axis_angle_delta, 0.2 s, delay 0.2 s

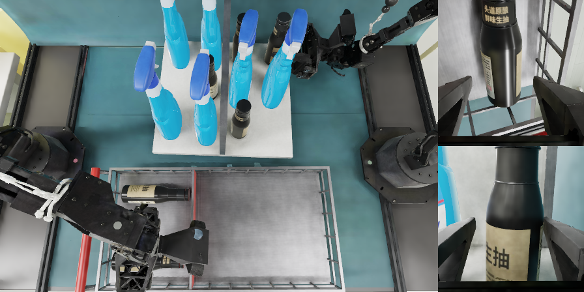R 301 -146 121, 0 96 27, 100 -1 2, 55. L -216 166 119, -29 16 -94, -96 2 29, 53. Camera -140 5 688, 28 1 -96, 0 -100 0

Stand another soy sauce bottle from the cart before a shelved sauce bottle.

right position: 0.2 0.0 0.0; rotation: -0.28 -0.35 -0.89 0.5; gripper: 5.8
left position: -0.8 1.3 -2.9; rotation: -0.68 -0.68 0.27 10.8; gripper: 5.3
